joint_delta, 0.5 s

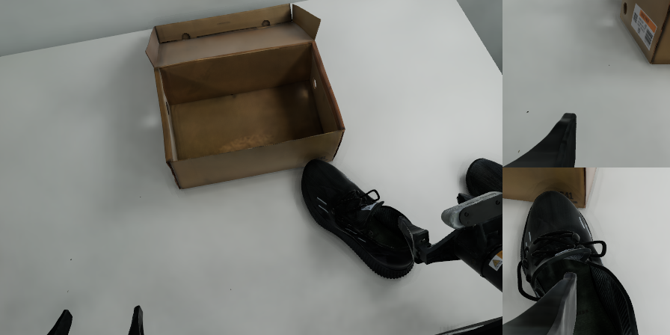R joints 5 29 -16 14 27 -12, 206 -263 160, 78 12 -61, 14 -99 -1, 100. L joints -16 -4 1 0 25 -6, 168 262 132, 91 -20 -36, -18 -98 8, 100. Camera 40 67 810, 42 -10 -90, -22 -98 0

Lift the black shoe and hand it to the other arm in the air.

R543968111543791424500
